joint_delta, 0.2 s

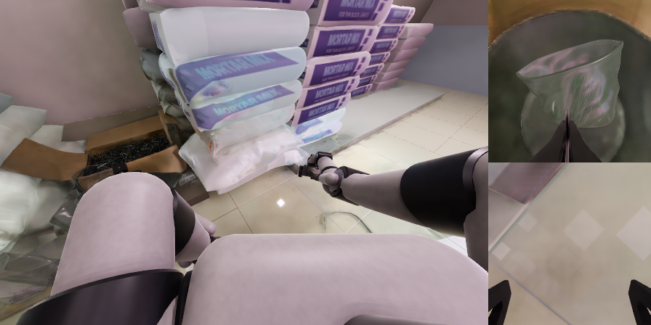R joints -30 -1 28 -40 -10 49 -4, 590 -329 81, 33 -11 -94, -30 -95 0, 89. L joints 0 -7 54 -115 -43 62 -47, 426 550 215, 54 39 -75, 57 -82 -2, 2. Torso joints 19. Base. Camera 66 61 738, 71 0 -71, 0 -100 -1

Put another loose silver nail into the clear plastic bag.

R500500500500500500500499 L470491506528510486537498 B500500500
